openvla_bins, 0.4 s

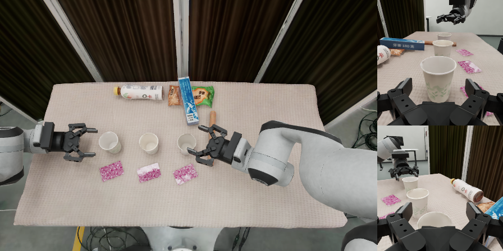R 22 46 818, -88 -34 34, 45 -83 34, 85. L -357 65 875, 96 4 27, 6 92 -38, 85. Camera 914, 1 -39 -92

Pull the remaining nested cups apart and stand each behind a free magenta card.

140 130 119 128 128 128 254 121 124 118 128 128 128 255
